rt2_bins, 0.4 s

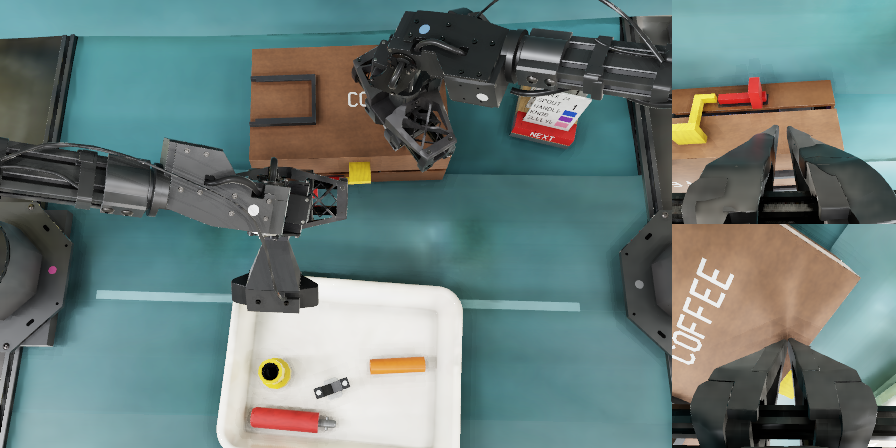R 171 -71 103, 0 -3 -100, -84 -55 1, 0. L 100 68 94, 41 0 -91, 2 100 1, 5. Camera -159 -11 792, 30 3 -95, 2 -100 -2

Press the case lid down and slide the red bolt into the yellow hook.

0 128 128 128 128 129 127 255 129 127 107 127 126 131 255
